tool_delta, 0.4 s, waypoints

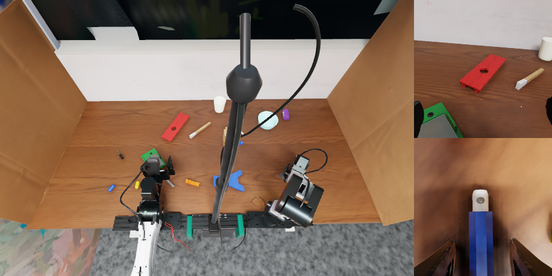R 447 980 401, 35 86 36, 75 -3 -66, 40. L -208 823 421, 2 10 99, 99 -13 -1, 91. Camera 995, 1 84 55, 100 -1 0

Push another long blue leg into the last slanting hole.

R497500501500499500463 L500500500500500500500
